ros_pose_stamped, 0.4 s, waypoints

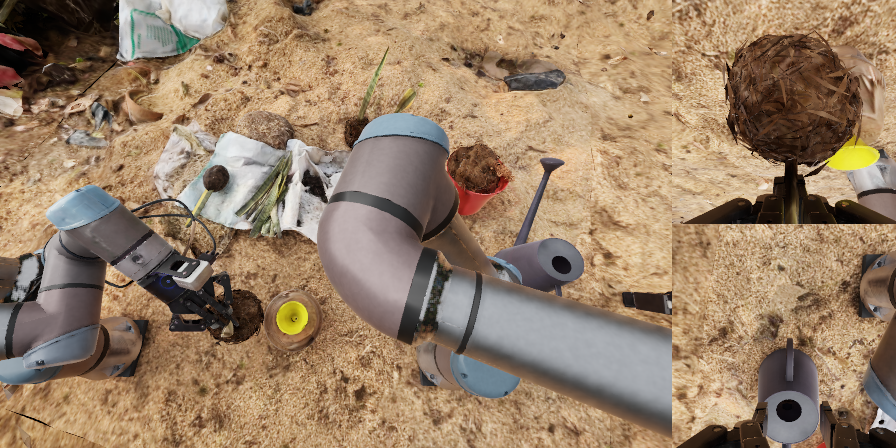R 110 -674 320, 22 -1 -98, 3 100 0, 46. L 60 51 236, -50 -57 -65, 76 -65 -2, 10. Camera 46 -163 788, 38 2 -93, 2 -100 -1
right_pose: {position: {x: 0.1095, y: -0.6742, z: 0.3199}, orientation: {x: 0.015, y: 0.994, z: -0.004, w: 0.110}}
right_gripper: {position: 0.0459}
left_pose: {position: {x: 0.0599, y: 0.0509, z: 0.2359}, orientation: {x: 0.824, y: 0.386, z: -0.381, w: 0.167}}
left_gripper: {position: 0.0103}

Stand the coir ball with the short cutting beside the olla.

right_pose: {position: {x: 0.1096, y: -0.6741, z: 0.3198}, orientation: {x: 0.015, y: 0.994, z: -0.004, w: 0.110}}
right_gripper: {position: 0.0455}
left_pose: {position: {x: 0.0293, y: 0.0840, z: 0.2209}, orientation: {x: 0.837, y: 0.348, z: -0.395, w: 0.152}}
left_gripper: {position: 0.0000}
